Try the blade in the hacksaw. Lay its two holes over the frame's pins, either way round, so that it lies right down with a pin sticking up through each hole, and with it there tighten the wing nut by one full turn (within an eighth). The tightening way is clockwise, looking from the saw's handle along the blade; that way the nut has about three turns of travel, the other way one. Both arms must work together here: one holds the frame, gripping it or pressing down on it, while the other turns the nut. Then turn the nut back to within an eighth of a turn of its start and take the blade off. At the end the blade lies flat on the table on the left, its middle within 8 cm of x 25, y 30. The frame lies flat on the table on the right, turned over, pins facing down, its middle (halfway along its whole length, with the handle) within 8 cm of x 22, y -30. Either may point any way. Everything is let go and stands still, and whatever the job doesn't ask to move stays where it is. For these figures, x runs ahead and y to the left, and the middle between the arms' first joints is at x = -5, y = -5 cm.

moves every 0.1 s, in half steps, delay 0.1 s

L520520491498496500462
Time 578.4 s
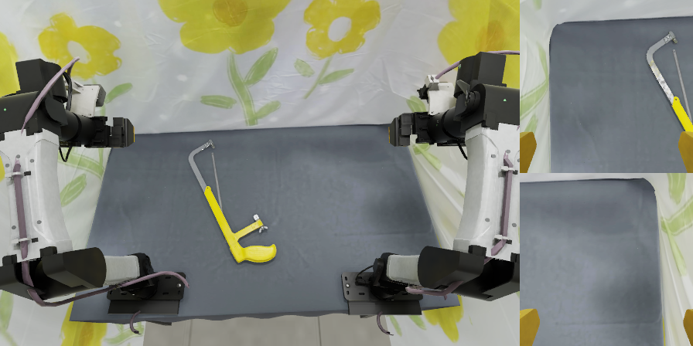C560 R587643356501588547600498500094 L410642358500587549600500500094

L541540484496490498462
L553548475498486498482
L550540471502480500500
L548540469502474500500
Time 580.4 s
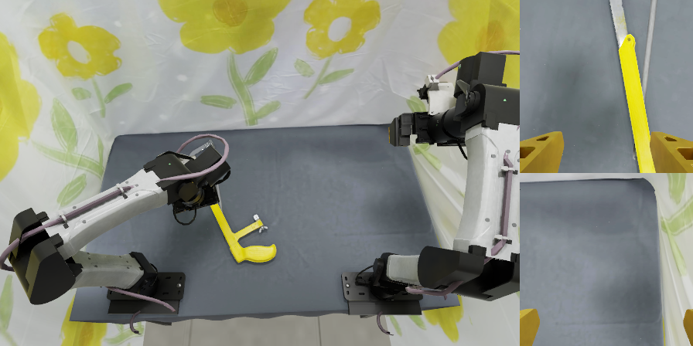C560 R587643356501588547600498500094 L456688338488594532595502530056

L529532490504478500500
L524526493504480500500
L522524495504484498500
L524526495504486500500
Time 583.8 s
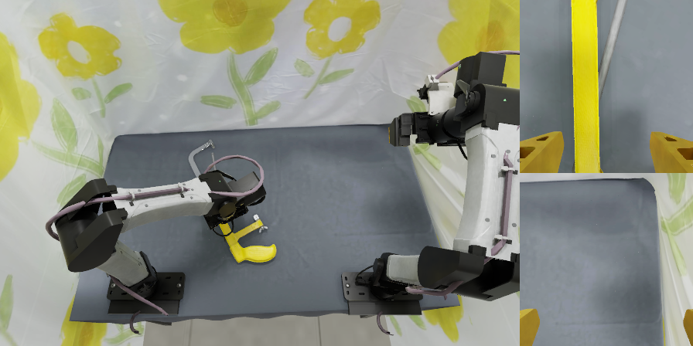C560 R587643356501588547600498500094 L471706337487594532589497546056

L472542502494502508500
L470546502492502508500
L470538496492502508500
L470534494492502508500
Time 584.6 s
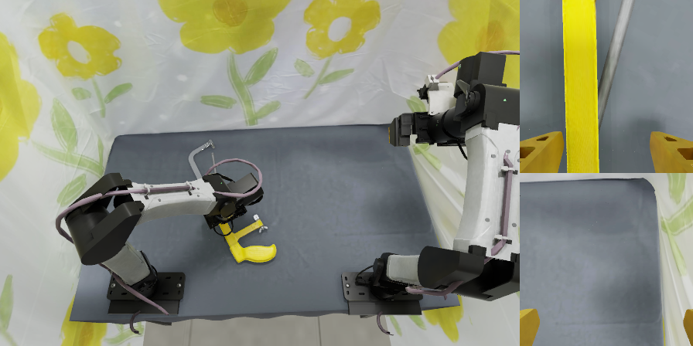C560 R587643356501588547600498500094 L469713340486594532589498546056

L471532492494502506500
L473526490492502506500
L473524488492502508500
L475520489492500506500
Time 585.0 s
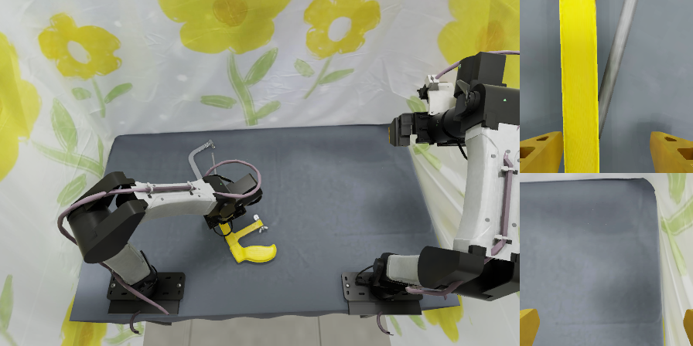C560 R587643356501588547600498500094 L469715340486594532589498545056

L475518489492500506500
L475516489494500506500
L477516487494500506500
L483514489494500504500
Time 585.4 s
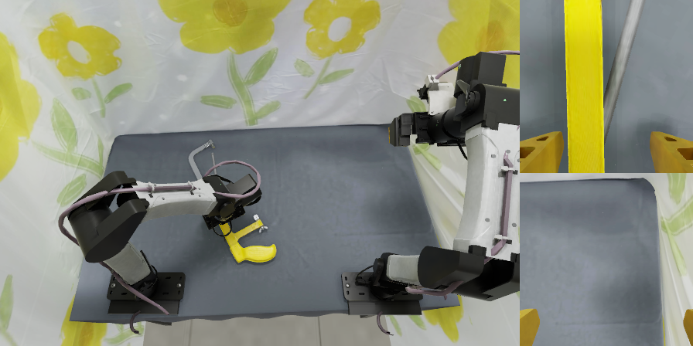C560 R587643356501588547600498500094 L467716340485594531589499545056

L490508495
L494504496
L498502496
hold
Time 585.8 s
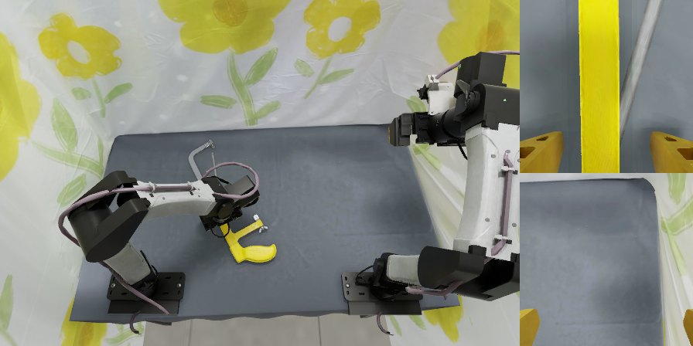C560 R587643356501588547600498500094 L466717339483594530589502545056

hold
hold
hold
hold
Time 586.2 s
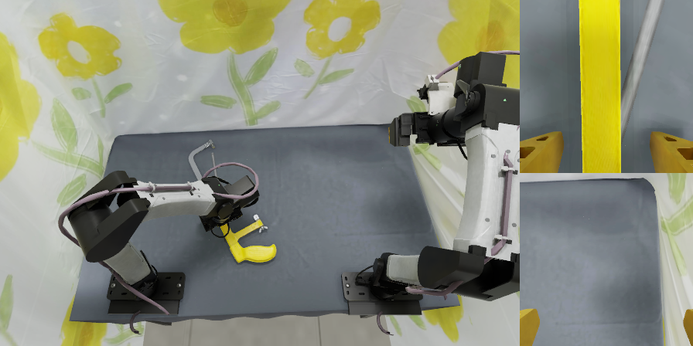C560 R587643356501588547600498500094 L466717339483594529589502545056

L500500500500500500460
L500500500500500500460
L500500500500500500465
L502500500500500500474
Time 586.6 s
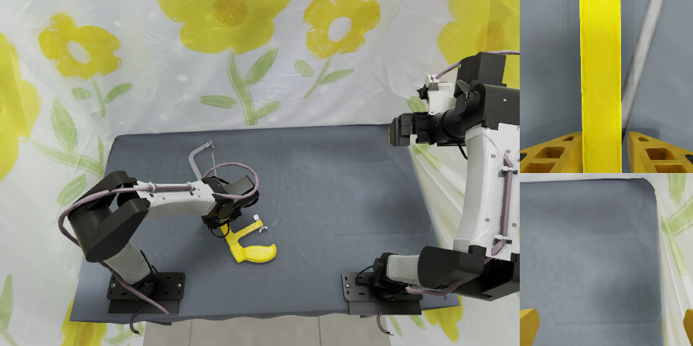C560 R587643356501588547600498500094 L466717339483594529589502545027

L502500500500500500474
L502500500500500500474
L500476500
L502452500
L506428504
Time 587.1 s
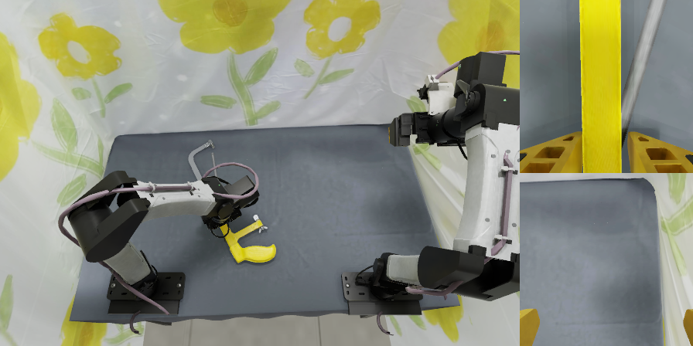C560 R587643356501588547600498500094 L464717338481594527589504545027

L521408515507500490490
L554418525513516481490
L574436530515532481490
L577456524511544485490
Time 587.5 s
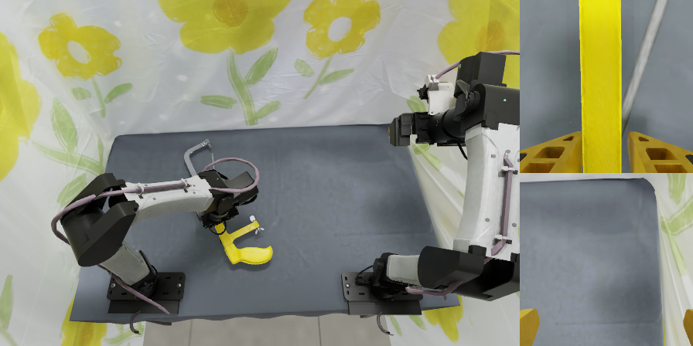C560 R587643356501588547600498500094 L464710336479595524590509543027

L583464517509552487490
L587466515509554489490
L585468513508554492490
L585472513508556494490
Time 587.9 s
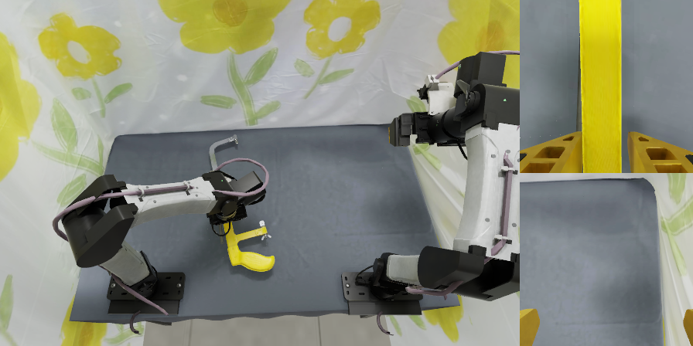C560 R587643356501588547600498500094 L473709337489595529598505520027

L585472513508556494490
L587470511508556492490
L587470511506556492490
L589470511506556492490
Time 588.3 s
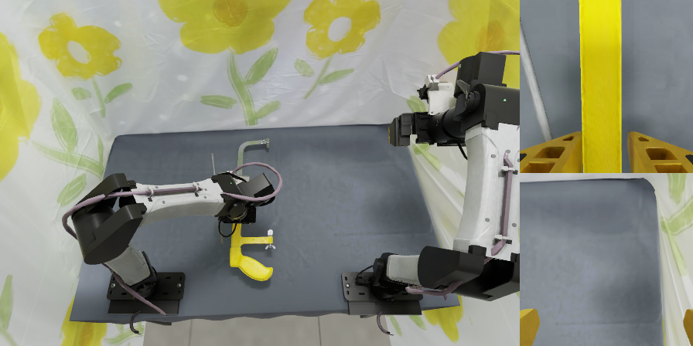C560 R587643356501588547600498500094 L482709337497595530600505494027

L589470509506556492490
L591468507505558490490
L591468507505558490490
L593466507505558490490
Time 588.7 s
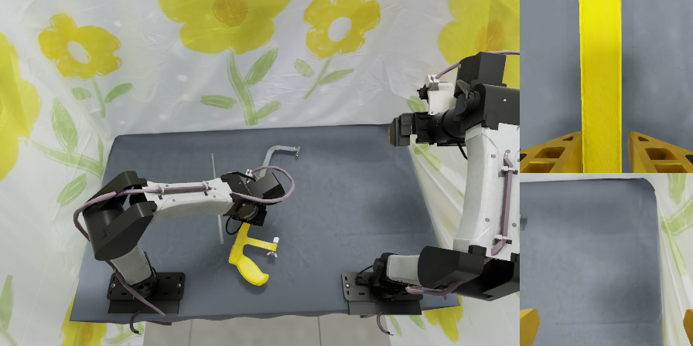C560 R587643356501588547600498500094 L490710337505596528594505467027

L592466505505558488490
L594466503505558488490
L594466503503558488490
L596466500503558488490
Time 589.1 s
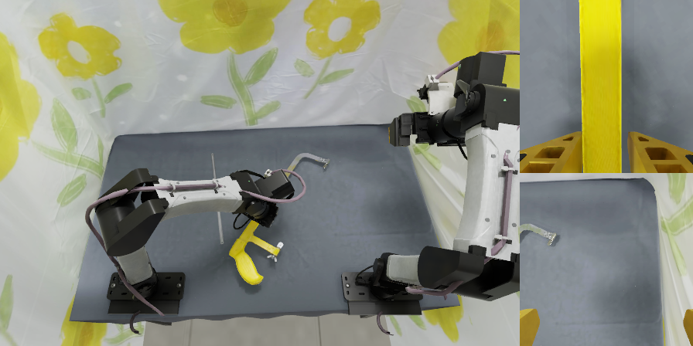C560 R587643356501588547600498500094 L499710338513596525582504443027

L596466500503558486490
L596466498503560486490
L598466498503560486490
L598466496503560486490
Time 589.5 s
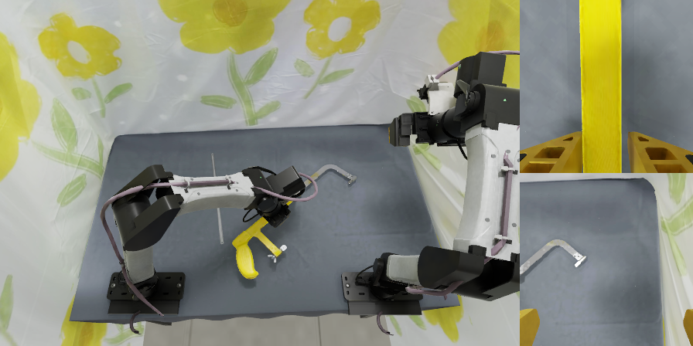C560 R587643356501588547600498500094 L509711338519596519565503424027

L596466494503560486490
L590468491501560486490
L588472491501560486490
L582482489501554486490
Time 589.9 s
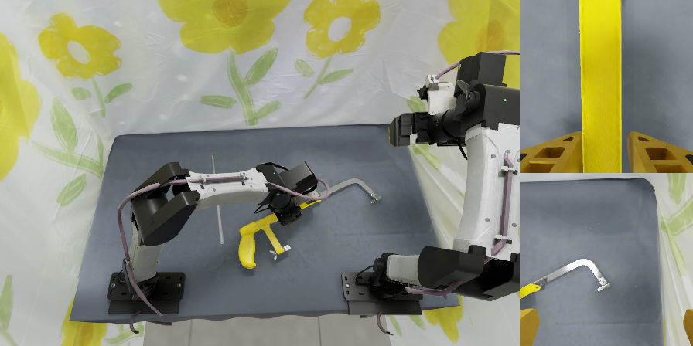C560 R587643356501589547600498500094 L519712338524596513542502409027

L576486490501544486490
L562484490501534486490
L552484491501522486490
L544486491501514486490
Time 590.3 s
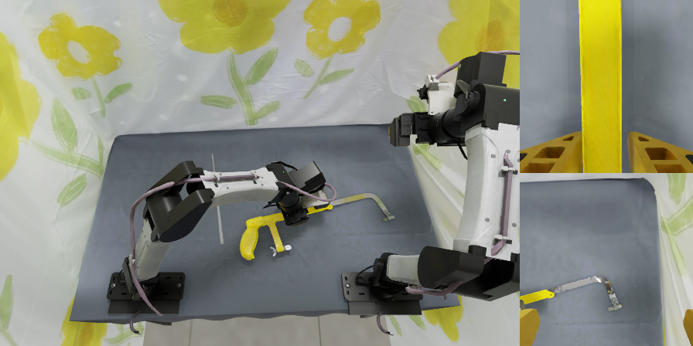C560 R587643356501589547600498500094 L524715338526596507524501403027

L540490492499510486490
L535492490499508488490
L529494490497506490490
L527496488497506490490
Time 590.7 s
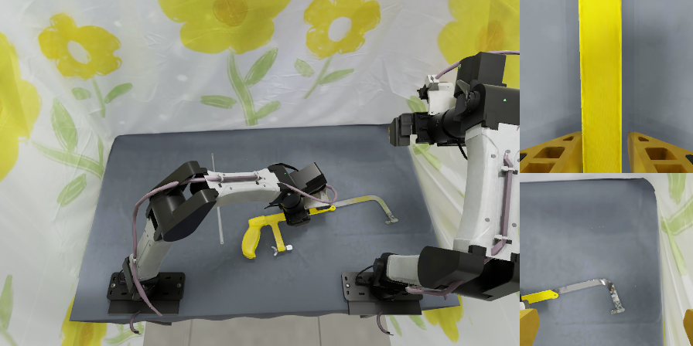C560 R587643356501589547600498500094 L526717338528596507521501402027

L525500489498506492490
L521498487498506492490
L519498487498506494490
L519498487498506494490
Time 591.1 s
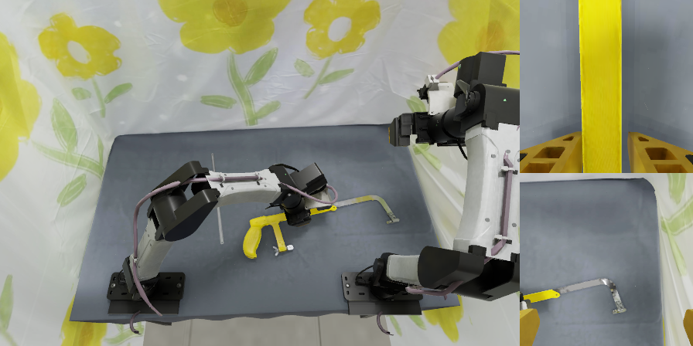C560 R587643356501589547600498500094 L527718339529595507521501402027

L519498487498506494490
L519498487498506494490
L519498487498506494490
L517498487498504494490
L515498487498504496490
L510498491
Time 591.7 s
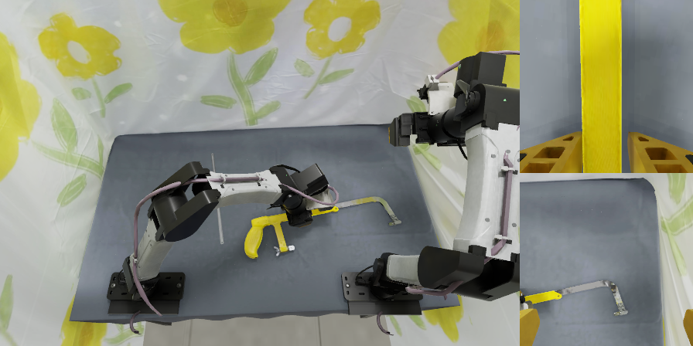C560 R587643356501589547600498500094 L528717338531595507519501402027

L506498494
L504498496
L504498496
L504498498
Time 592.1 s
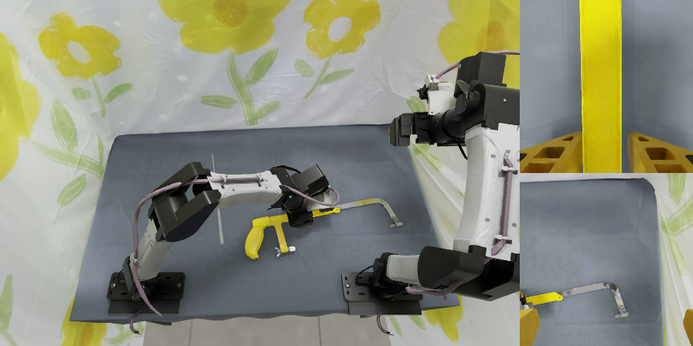C560 R587643356501589547600498500094 L529718337531595506519501402027

hold
hold
hold
L500498504
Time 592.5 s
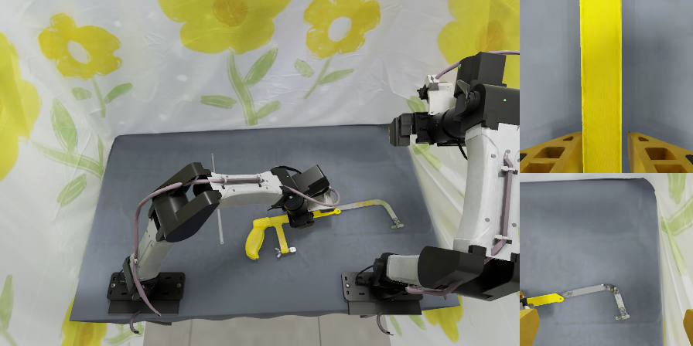C560 R587643356501589547600498500094 L530718337532595506518500402027

L498498504
L498498504
L498498504
L498498502500498500530
L498498502500498500530
L498498504500498500523
L496498506
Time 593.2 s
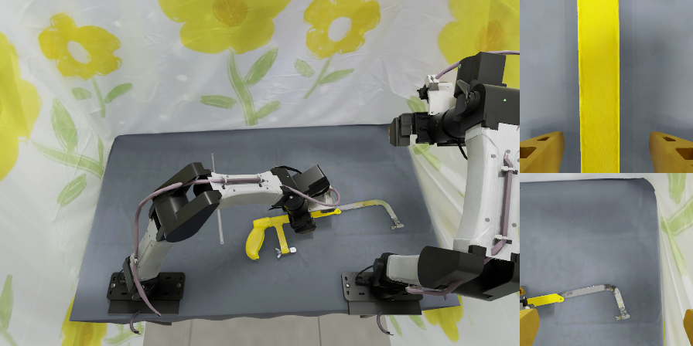C560 R587643356501589547600498500094 L530717336532595505518499402055

L496498506
L496500506
L496462506
L496424506
L496396508504496496473
L497376510505494490473
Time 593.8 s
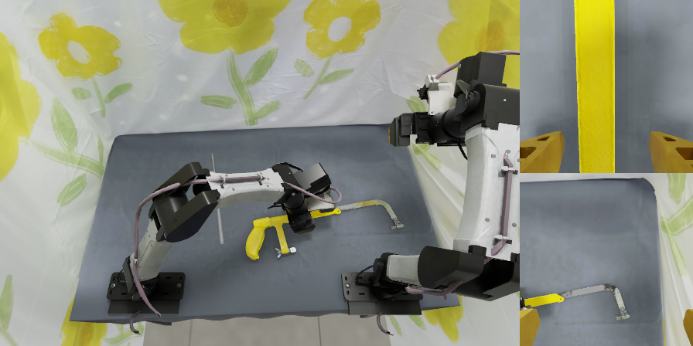C560 R587643356501589547600498500094 L528714335527596502518497402048

L482394507505480490488
L472418506504464492500
L452454503498452498500
L432482498494446504500
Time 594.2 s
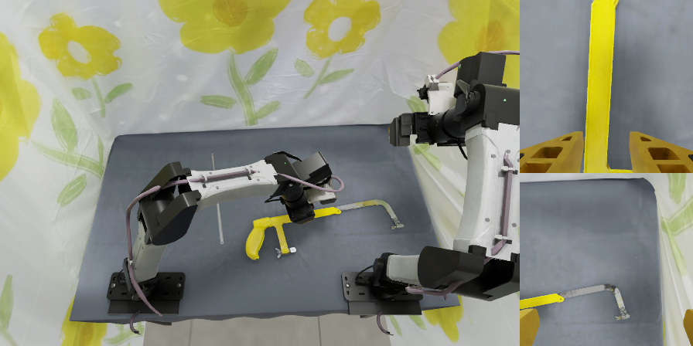C560 R587643356501589547600498500094 L526702335529596504527496404029

L422498495492444508500
L420498495494442508500
L420494497496442506500
L420492499496440506500
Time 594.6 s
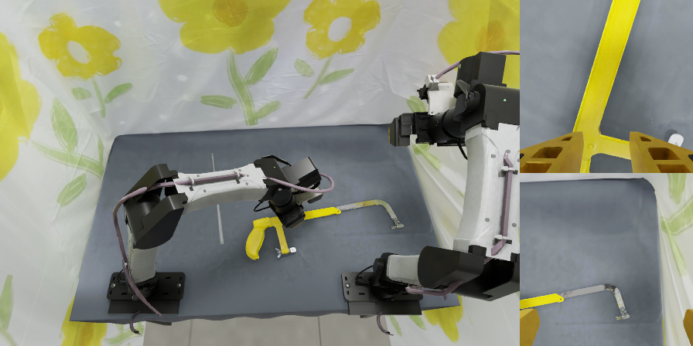C560 R587643356501589547600498500094 L517703332523597505551493414029

L420492501496440506500
L418496501496440506500
L416498501494440506500
L416498499494440506500
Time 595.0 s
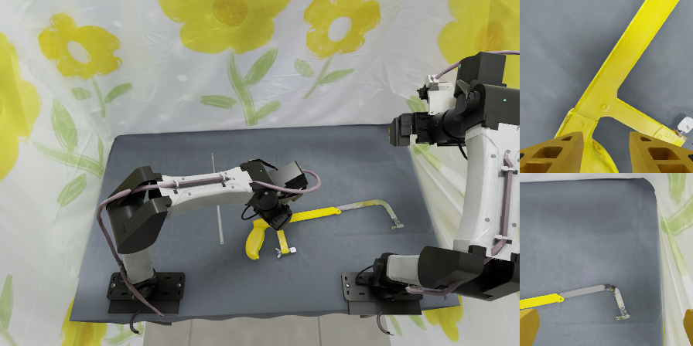C560 R587643356501589547600498500094 L506703330517598506573492432029

L418498499496440506500
L420500497496440508500
L420502497496440508500
L418504497496440508500
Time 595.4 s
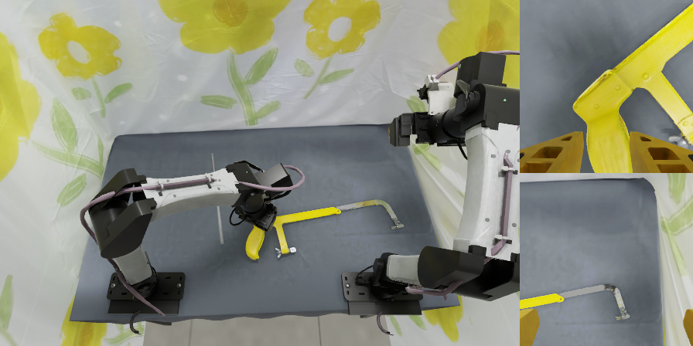C560 R587643356501589547600498500094 L495704328511599505589492456029

L416504497496442508500
L418502495496442508500
L424502494496446508500
L430504494496452506500
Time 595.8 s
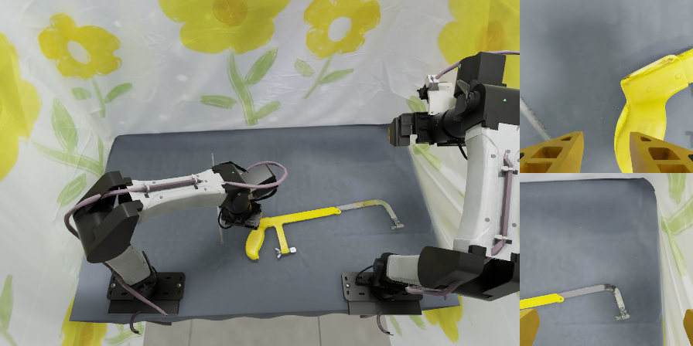C560 R587643356501589547600498500094 L485705327505600502598495483029

L440504495498458506500
L454502497500470504500
L462502496500476504500
L462502494500480504500
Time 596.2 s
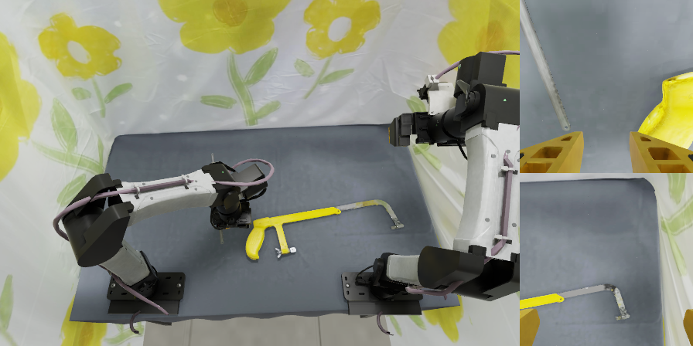C560 R587643356501589547600498500094 L479706326503600501600497502029

L460502494498480504500
L460502494498480504500
L462502494498482502500
L463502492498482502500
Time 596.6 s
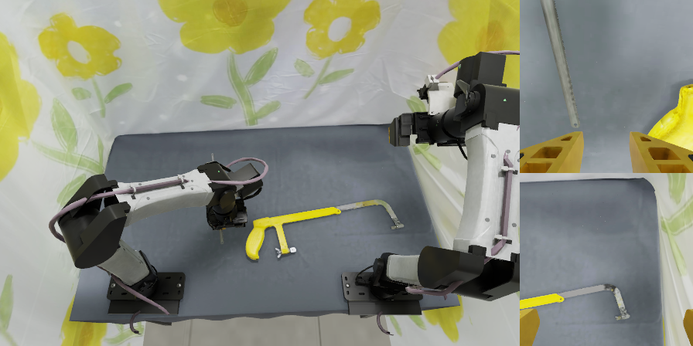C560 R587643356501589547600498500094 L475706326501600500599499511029

L465502492498484502500
L472502494500490502500
L476502493500494502500
L480500493
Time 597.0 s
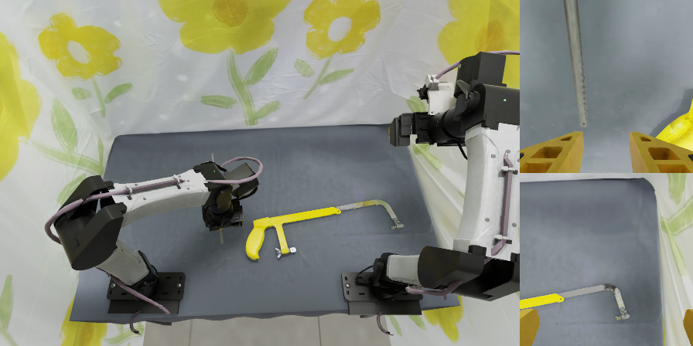C560 R587643356501589547600498500094 L473706326500600499599500517029

L480500495
L480500495
L482500495
L486500497
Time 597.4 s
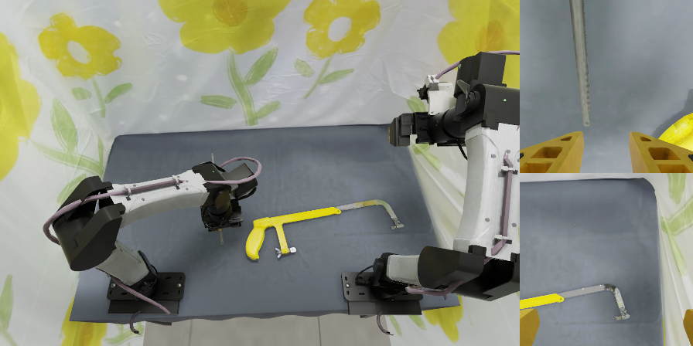C560 R587643356501589547600498500094 L472706326500600499598500517029

L492500498
L494502498
hold
hold
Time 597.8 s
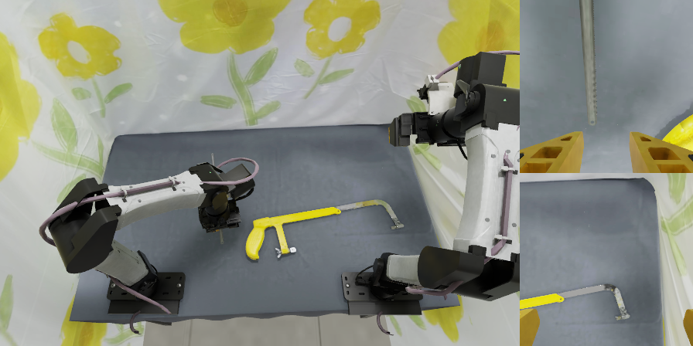C560 R587643356501589547600498500094 L471706325500600499598500518029

hold
hold
L491520490
L483536481500502500500
L481542475
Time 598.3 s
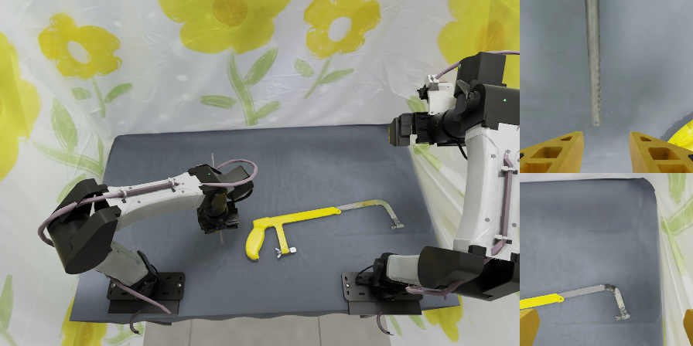C560 R587643356501589547600498500094 L469708324500600498598501518029

L487534479500504500500
L495528488
L502526492
L504524494
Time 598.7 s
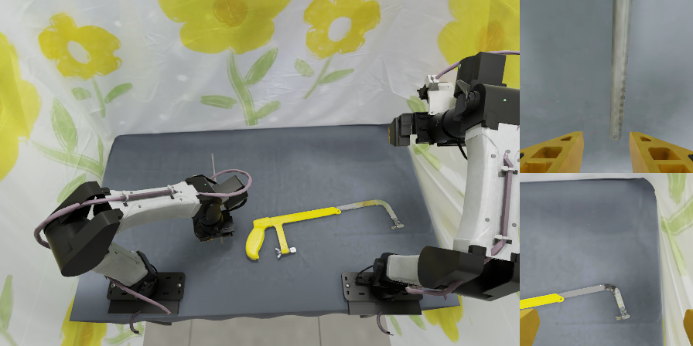C560 R587643356501589547600498500094 L466714322499600498598501519029

L504518494
L504518494
L506520496
L504524494
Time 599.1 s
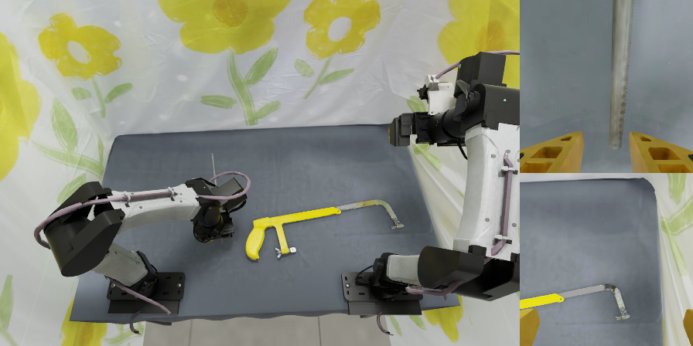C560 R587643356501589547600498500094 L466716322501600499598499519029

L502528494
L500528492496504506500
L502522492496504506500
L502516492
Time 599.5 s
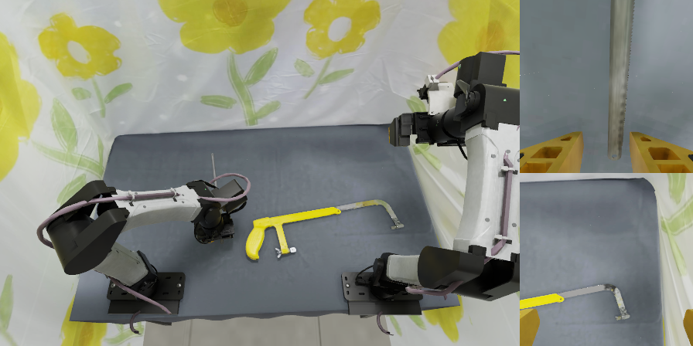C560 R587643356501589547600498500094 L466718322501600500598499519029

L502516492
L502516492
L502516492
L502516492
L502516492
L502516492
L502516492
L502516492
L502516492
L502516492
L502516492
L502516492498504504471
L502516492498504504471
L504514492496504504491
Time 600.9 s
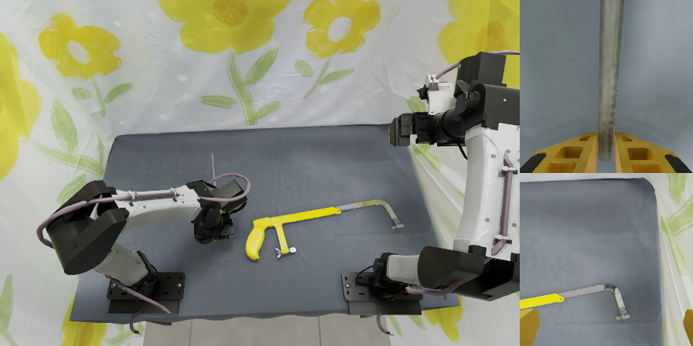C560 R587643356501589547600498500094 L466718322500600500598499519009

L502514492496504504491
L504514492496504502491
L504514492496504504491
L504514492496504504491
L504514492496504502491
L504514492
L502514492
L502514492
L502514492
L502514492
L502514492
L502514492
L502514492
L502514492
L502514492
R497524488496514504462 L502488492
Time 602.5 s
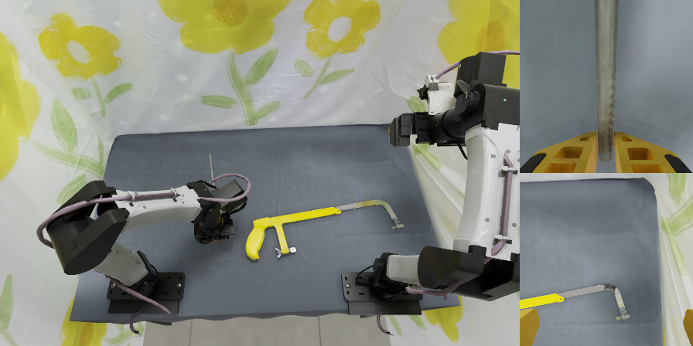C560 R587643356501589547600498500094 L466718322500600501598500518009

R497546478490530509462 L502462492
R496562468487544511483 L508436496
R496560468489550511500 L527416508504502494491
R496560466491554511500 L549426513507516488492
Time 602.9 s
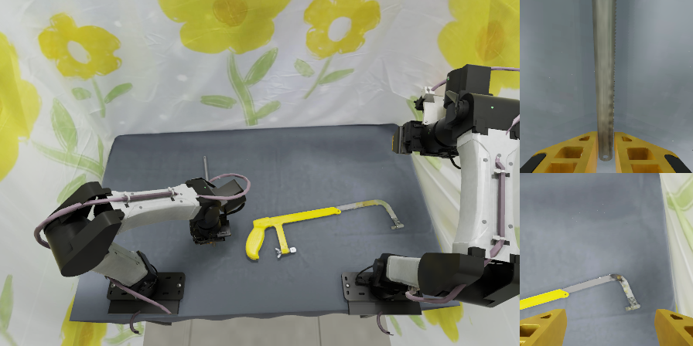C560 R586651352502592539599503488057 L463713319495600495598506518009

R498560466490556509500 L559448511507530488492
R498560466490556509500 L564470502506544492492
R500560466490558509500 L566482498502552494492
R500560466488558509500 L566492496500558498492
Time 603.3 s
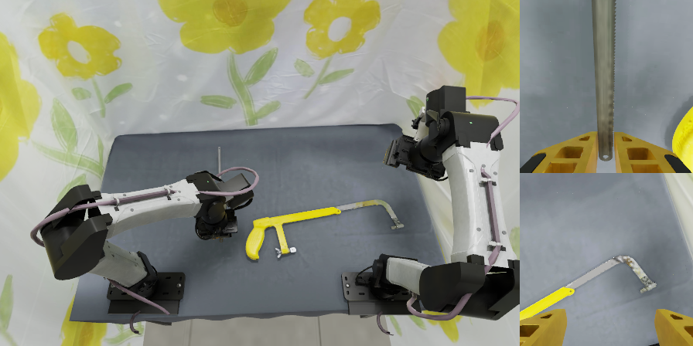C560 R584662347506595530593506463057 L470706320499600499600501505009

R500560468489558511500 L566494496500560498492
R498562470490556509500 L568492496500560498492
R498562468490556509500 L568492496500560496492
R496562466490556509500 L570494496500562496492
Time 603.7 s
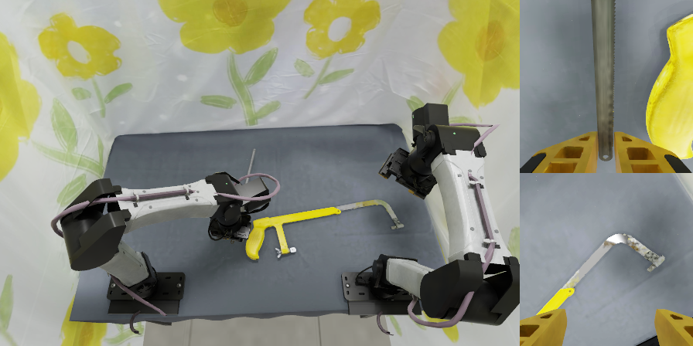C560 R584674341507598519579506439057 L479706319499600498598501478009

R498562468490556509500 L568494494500562496492
R496562468490556509500 L570494492500562498492
R496562468490554509500 L568494492500562498492
R494562468490554509500 L570496492500562496492
